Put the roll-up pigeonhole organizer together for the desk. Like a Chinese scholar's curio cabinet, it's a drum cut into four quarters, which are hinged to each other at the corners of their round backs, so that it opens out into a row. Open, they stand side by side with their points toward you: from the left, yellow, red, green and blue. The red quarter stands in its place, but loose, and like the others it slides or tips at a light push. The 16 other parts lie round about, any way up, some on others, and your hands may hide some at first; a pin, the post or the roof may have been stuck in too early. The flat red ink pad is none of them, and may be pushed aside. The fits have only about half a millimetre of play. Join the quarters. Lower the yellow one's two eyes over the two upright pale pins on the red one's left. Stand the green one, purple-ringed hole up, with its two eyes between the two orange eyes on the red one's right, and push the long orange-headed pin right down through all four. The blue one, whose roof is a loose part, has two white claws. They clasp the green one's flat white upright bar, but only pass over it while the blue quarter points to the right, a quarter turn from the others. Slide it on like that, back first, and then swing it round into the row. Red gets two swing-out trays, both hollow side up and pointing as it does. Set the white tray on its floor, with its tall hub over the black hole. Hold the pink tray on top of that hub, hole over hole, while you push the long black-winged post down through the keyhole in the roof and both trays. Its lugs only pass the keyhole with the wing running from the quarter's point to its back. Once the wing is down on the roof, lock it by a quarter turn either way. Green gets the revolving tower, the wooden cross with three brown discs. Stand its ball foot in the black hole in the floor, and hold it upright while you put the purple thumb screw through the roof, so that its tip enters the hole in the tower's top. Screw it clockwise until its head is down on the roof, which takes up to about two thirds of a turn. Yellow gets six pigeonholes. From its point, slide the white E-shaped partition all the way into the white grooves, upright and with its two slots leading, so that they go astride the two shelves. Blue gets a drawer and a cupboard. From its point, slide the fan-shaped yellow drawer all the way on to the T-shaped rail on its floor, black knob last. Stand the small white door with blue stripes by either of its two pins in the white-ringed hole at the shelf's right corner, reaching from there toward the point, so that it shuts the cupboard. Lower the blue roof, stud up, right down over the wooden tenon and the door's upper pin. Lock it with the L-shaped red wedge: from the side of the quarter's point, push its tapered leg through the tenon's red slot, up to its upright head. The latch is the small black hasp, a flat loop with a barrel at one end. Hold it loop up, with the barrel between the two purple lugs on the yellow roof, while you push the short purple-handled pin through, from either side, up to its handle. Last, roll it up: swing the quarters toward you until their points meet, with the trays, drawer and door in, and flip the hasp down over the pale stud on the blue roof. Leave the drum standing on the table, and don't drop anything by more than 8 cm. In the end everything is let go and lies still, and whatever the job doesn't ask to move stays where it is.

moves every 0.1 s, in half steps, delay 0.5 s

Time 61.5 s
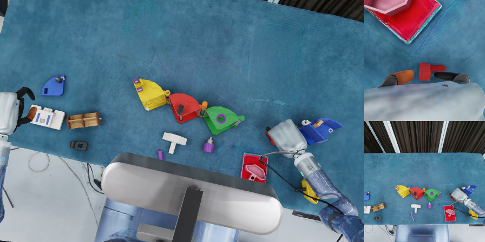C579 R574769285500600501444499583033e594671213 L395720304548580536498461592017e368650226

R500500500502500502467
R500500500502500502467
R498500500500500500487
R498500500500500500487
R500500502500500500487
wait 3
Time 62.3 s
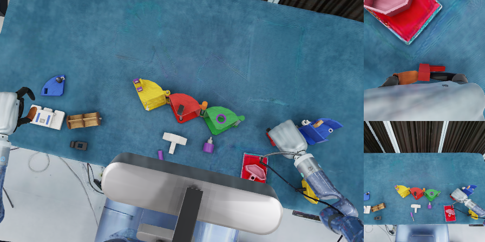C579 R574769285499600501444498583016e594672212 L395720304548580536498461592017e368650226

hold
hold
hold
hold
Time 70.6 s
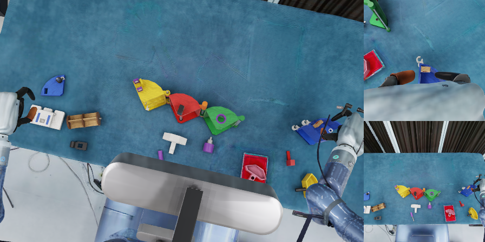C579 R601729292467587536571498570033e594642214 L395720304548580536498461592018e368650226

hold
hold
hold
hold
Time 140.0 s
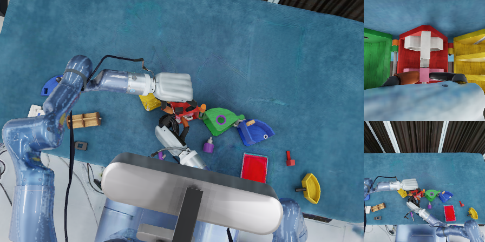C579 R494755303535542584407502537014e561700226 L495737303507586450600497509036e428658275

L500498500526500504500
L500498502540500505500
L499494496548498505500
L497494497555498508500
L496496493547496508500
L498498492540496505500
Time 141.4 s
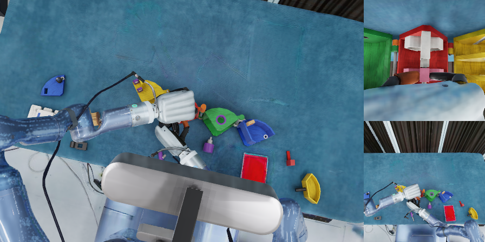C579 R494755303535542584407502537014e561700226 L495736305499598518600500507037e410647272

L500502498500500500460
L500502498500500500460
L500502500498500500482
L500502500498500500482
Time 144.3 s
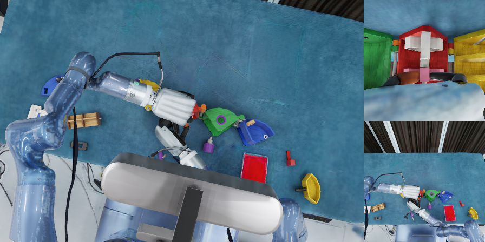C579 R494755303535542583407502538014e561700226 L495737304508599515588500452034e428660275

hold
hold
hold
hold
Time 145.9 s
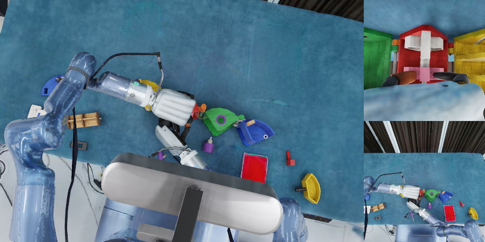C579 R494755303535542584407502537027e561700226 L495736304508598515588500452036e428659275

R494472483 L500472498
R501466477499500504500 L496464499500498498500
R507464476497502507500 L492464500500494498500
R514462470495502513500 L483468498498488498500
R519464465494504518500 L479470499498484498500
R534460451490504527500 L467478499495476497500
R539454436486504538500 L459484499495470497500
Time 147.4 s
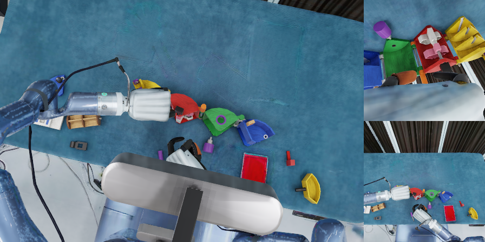C579 R503733278511566574415467542028e583692213 L478727303508599514599494491036e406639269

R633472499480524519500 L414534491485436489500
R633470497482524519500 L418538492487436489500
R633470497481526517500 L421546493487438487500
R633470497479526517500 L423550495489438486500
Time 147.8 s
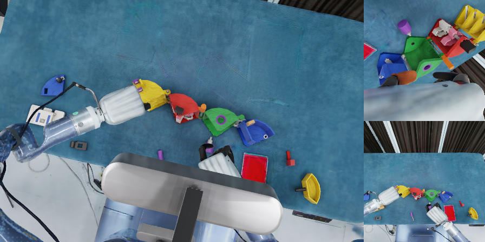C579 R527724272503578562432456559028e595677203 L458730303507599510590489541037e388641258

R633468497479524517500 L423554495490438490500
R633468497481524517500 L427558494489438488500
R627476492483524516500 L429556495490442490500
R622482487485524516500 L430554497492446492500
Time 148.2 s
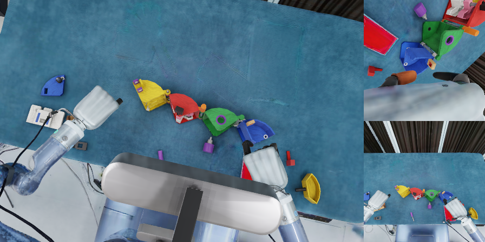C579 R549719272499586551448456573028e600659197 L441736302509599506567489574037e381648252

R604502470494528518500 L442544499494456493500
R590520455500532518500 L451540499495462495500
R572542439505536523500 L466528502497472495500
R565550432510538524500 L476522501497480497500
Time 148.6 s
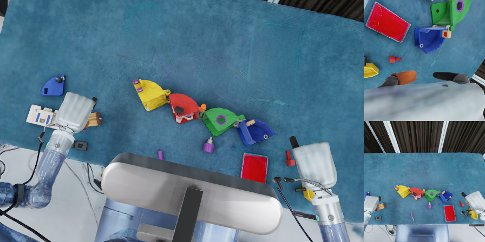C579 R574713271492592539468461586028e600640192 L424747301513599504529493595037e378661247

R551548437510534524500 L488510503500490498500
R543540447508530519500 L498502502
R532528462507522513500
R524520470505516511500
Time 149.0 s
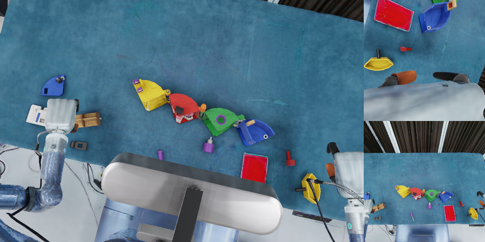C579 R594714265486591538491460591028e599638187 L413756301516599503499497600037e378670244

R513508485503508505500
R505502495
R502500500
hold
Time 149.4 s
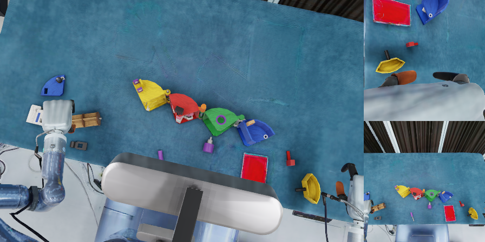C579 R604723254482586547518455588028e601650179 L410758301517599503493498600037e378672244

hold
hold
hold
L500516500500500500478
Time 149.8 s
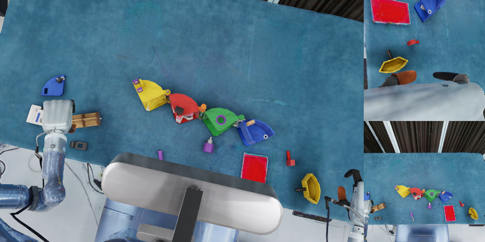C579 R606725252482585550523455586028e601654177 L410758301517598504493498600037e379673244

L502530502500500500478
L502526498498500500489
L503522497
L502522498
L503524497
L503520497
L503516497
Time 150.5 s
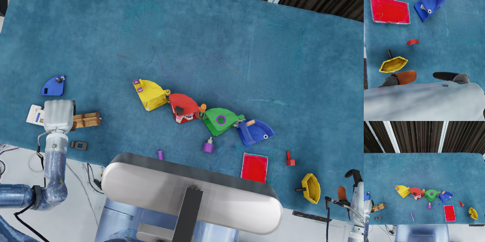C579 R606725251482585550524455586028e601654177 L410761302517598504492497600019e380675244

L503514497
L502516500
L502516500
L502512498
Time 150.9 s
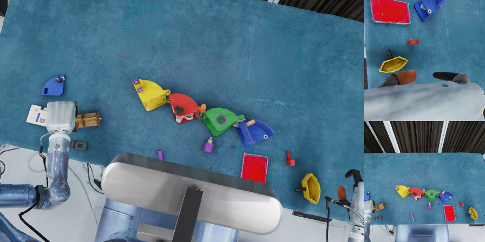C579 R606725251482585550524455586028e601654177 L411765302517598504492497600019e381678244

L503506497
hold
hold
hold
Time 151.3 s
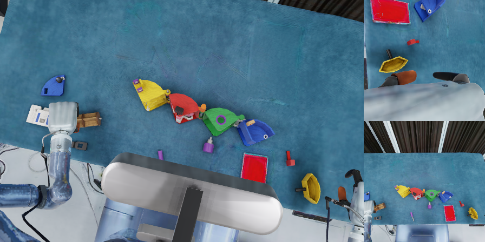C579 R606725251482585550524455586028e601654177 L411767302517598504492497600019e382680243

hold
L500500498500502500483
L500500498500502500483
hold
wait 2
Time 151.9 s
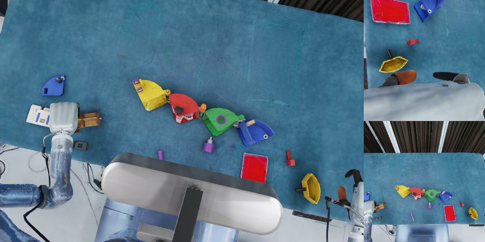C579 R606725251482585550524455586028e601654177 L411768302517598504492497600019e382681243

hold
hold
hold
hold
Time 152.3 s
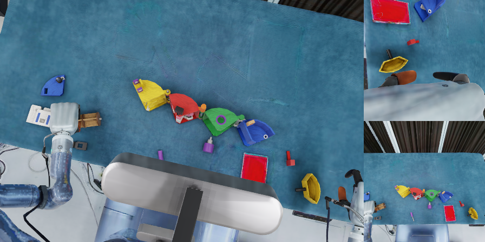C579 R606725251482585550524455586028e601654177 L411768302517598504493497600003e382681243

hold
R479498509500498508487 L500490500
R461496519500494516487 L500480502
R430494536501488531494 L509466502501500496500
R410492547501484541500 L516458507503500493500
R395492552502482547500 L539444510502502483500
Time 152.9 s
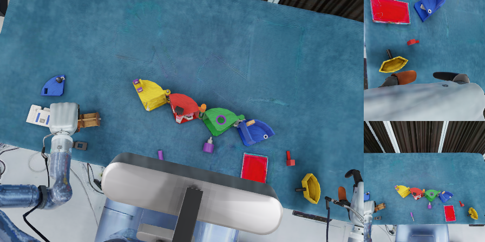C579 R606725251482585550524455586028e601654177 L411768301517598504493497600003e382680243

R392490555503480549500 L558434513502504473500
R386492557501480551500 L582428516504508462500
R388494556501480551500 L592426518505510458500
R389494554502480553500 L599424519507512457500
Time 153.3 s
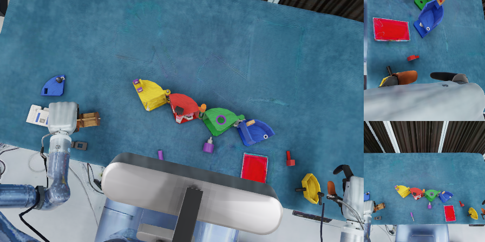C579 R596724256465580549527459587021e601653180 L412764301519598504493498600003e380677244

R389494554502478553500 L599424519506510456500
R389494554502478553500 L600428516504510456500
R385494555501478551500 L602430514504512456500
R385494553503480551500 L606434507504512456500
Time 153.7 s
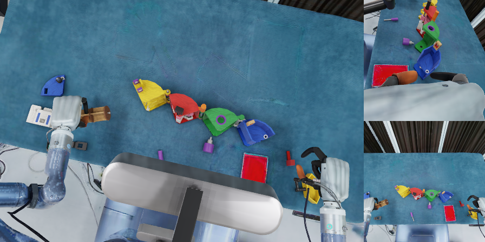C579 R571722269429556543530469590021e601657188 L428750304544590504497497600003e378670245

R385494553503480551500 L609440500504512456500
R394498547502482547500 L617448490502512454500
R403500542503484540500 L618454486500512457500
R422504534503486530500 L618460479500514457500
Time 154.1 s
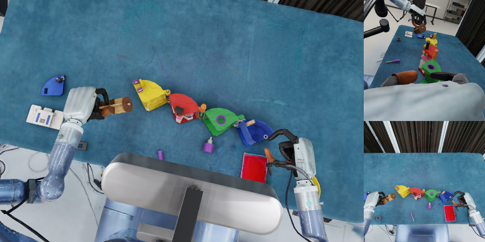C579 R549720279408523532527479594021e599667198 L448735307570571503502494600003e378668245

R434504527501488522500 L621464475500514457500
R453508519502492516500 L612476471497512462500
R464510512501494512500 L607480466498512464500
R479516507501496506500 L588486470498510472500
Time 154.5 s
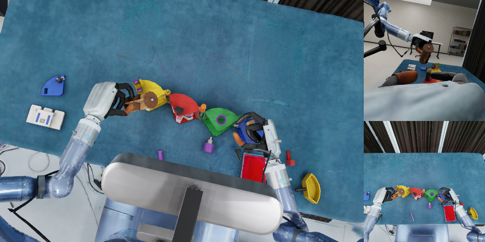C579 R531720288403493522523486596021e593679207 L466725307587550499506491599003e380673246

R486518503 L576490473499508478500
R492512500 L555494479498506482500
R493504497 L541496482499506486500
R496500499 L523500491501502494500
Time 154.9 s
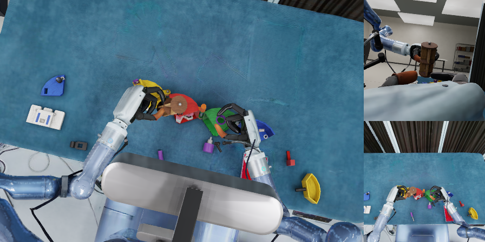C579 R520721294404477516519488597021e586688214 L489719302597523491512489599003e388685248

R496500499 L511500495
R496500499
R496500499
hold
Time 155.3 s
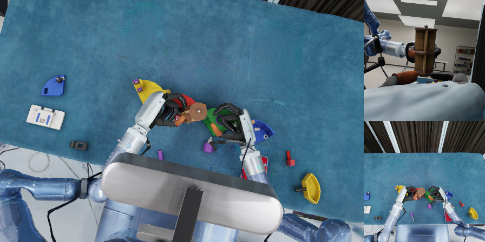C579 R518724295404475515519488598021e583692215 L502717297599508486515488598003e396693247

hold
hold
hold
hold
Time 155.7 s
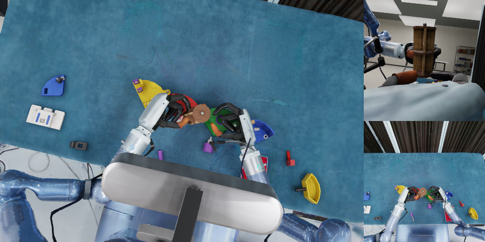C579 R518724295404476515518488598021e582692215 L504717296599506485516487598003e398695247

R484496502502500502500
R472492502504498501500
R478490503
R485492505
R483492506
R480492504
R486494503
R491496504
R491496504
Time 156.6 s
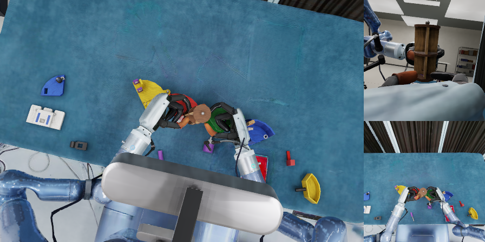C579 R514723295404475513517486598021e581693216 L504717296599506485516487598003e398695247

R489496505
R486496503
R493496504
R498496502
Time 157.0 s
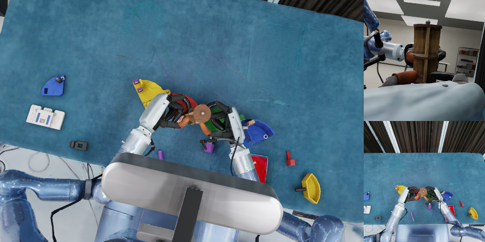C579 R510722295404475513517486598021e580693217 L504717296599506485516487598003e398695247

hold
hold
hold
hold
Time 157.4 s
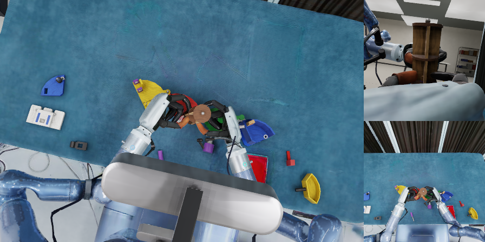C579 R508721295404475513517486598021e579694217 L504717296599506485516487598003e398695247

hold
R502500502500500500481
R502500500500500500481
hold
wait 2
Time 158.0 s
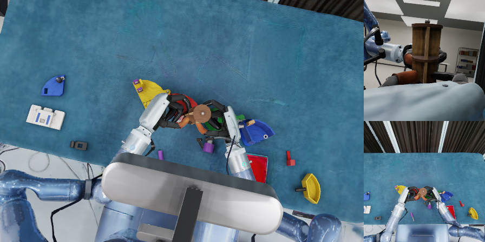C579 R508721296404475513517486598021e579694217 L504717296599506485516487598003e398695247

hold
hold
hold
hold
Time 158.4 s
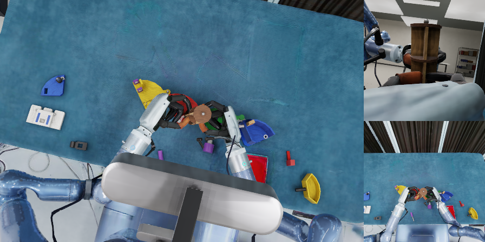C579 R508721296404475513517486598004e579694217 L504717296599506485516487598003e398695247

hold
L498500502500500500523
L498500502500500500523
L498500500500500500514
L502502498498502500505
hold
hold
L502498498
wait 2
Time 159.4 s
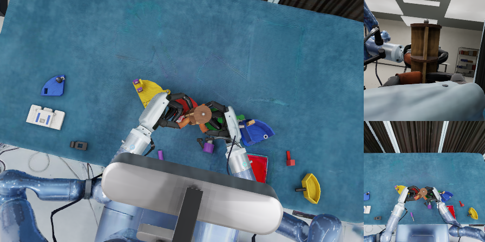C579 R508721296404475513517486598004e579694217 L504717297599506485515487598016e398695247

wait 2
R517496494495496503500 L482498502502500500533
R534490486490490508500 L464496504502500502533
R566488475481484515500 L458500503508502508519
R582484463474480520500 L463500500512504509506
R582486465472482521500 L477500497515506511500
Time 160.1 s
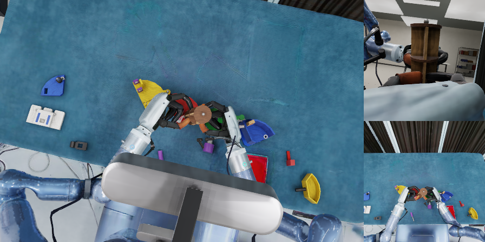C579 R508721296404475513517486598004e580693217 L504717296599506485516488598016e397694247

R570490466473482525500 L487502497515506513500
R555494471475486524500 L497502495518506516500
R544496478479490523500 L502502491520508518500
R535496482481492525500 L509498488530512522500
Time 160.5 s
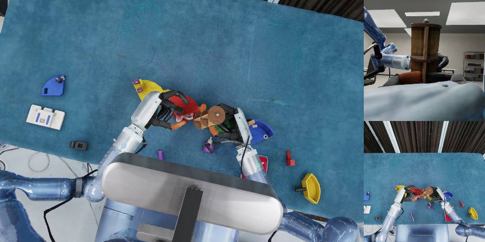C579 R519717291408463507507501600003e587684216 L497715297598509483518483597045e393691247

R529498483483492524500 L513498485539516528500
R525500484483494524500 L516496482546518533500
R522500487483496524500 L518496481549518536500
R520500487481496525500 L520498481547518535500
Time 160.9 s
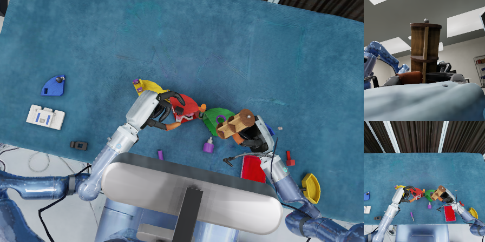C579 R530715286415447507496519598003e592675214 L496715296596520481524475594045e391688248

R516500488481496527500 L520500479544518533500
R514502489482498529500 L518506480542518532500
R512504491482498531500 L518510480542518532500
R512504489478498532500 L520520479544518533500
